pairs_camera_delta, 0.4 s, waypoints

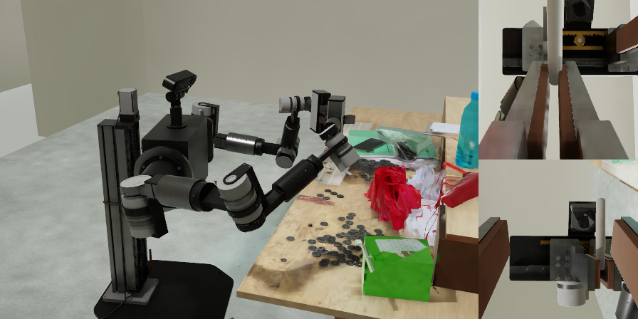R 326 -148 1769, 27 -25 93, -2 96 27, 42. L 305 -138 1815, 15 26 -95, 3 -96 -26, 4. Base. Head -18 22. Camera 802, 0 -94 -34

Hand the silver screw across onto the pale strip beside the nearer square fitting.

R: position x=+0 y=+0 z=+0 grip=+1 | L: position x=+3 y=+106 z=+36 rotation rx=+25.2 ry=+4.4 rz=-4.3 grip=-4 | head pan=+0.1 tilt=+0.0
